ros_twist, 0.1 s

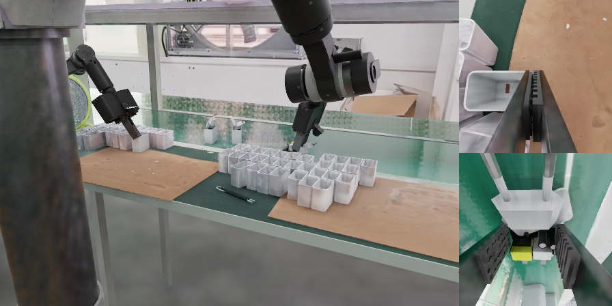R 646 -338 31, 4 27 -96, -100 8 -2, 41. L 422 120 62, 7 -54 -84, -99 -13 1, 1. Camera -427 -634 366, 85 43 -32, 45 -89 0

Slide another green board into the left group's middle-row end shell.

right_twist: {linear: {x: -0.013, y: 0.051, z: 0.074}, angular: {x: 0.34, y: -0.42, z: 1.32}}
right_gripper: {position: 0.028}
left_twist: {linear: {x: -0.040, y: -0.161, z: 0.002}, angular: {x: -0.04, y: -0.02, z: -0.20}}
left_gripper: {position: 0.000}
